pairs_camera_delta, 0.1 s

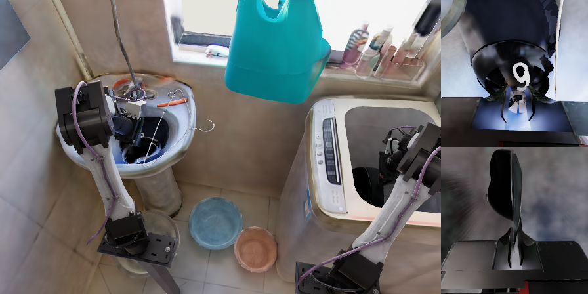R 577 125 1020, 3 37 93, 98 19 -11, 9. L -316 -18 1051, 25 20 95, 92 26 -30, 28. Camera 1288, 0 -59 -80

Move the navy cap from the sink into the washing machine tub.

R: position x=+1 y=+22 z=+29 rotation rx=-1.7 ry=+0.0 rz=-1.8 grip=-9 | L: position x=-3 y=+5 z=-2 rotation rx=-0.7 ry=-0.4 rz=-0.4 grip=-28
